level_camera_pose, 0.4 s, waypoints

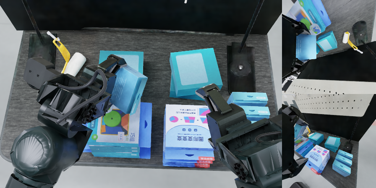R 130 665 271, -28 71 65, 29 71 -65, 106. L -57 698 359, 34 75 57, 33 -66 67, 85. Camera 907, 0 91 42, 100 0 0
R532666318472571565529571435106 L486674340534575557533434567085

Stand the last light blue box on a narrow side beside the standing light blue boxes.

R527661319468568566511572431106 L498674338538570561517431570072
